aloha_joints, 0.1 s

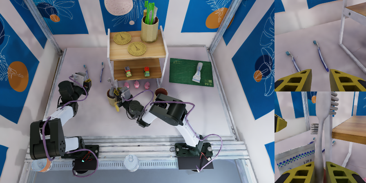R joints 61 126 51 80 24 1, 317 111 135, 80 59 7, 59 -80 -6, 10. L joints 8 73 26 30 24 12, 375 289 167, 91 -29 -30, -32 -94 -8, 20. Camera -164 -7 960, 50 0 -87, -2 -100 -1
[0.139, 1.281, 0.446, 0.522, 0.418, 0.201, 0.22, 1.056, 2.199, 0.885, 1.399, 0.427, 0.017, 0.11]

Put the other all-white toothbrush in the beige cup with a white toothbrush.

[0.139, 1.281, 0.446, 0.522, 0.418, 0.201, 0.23, 1.047, 2.228, 0.903, 1.462, 0.426, 0.016, 0.00]
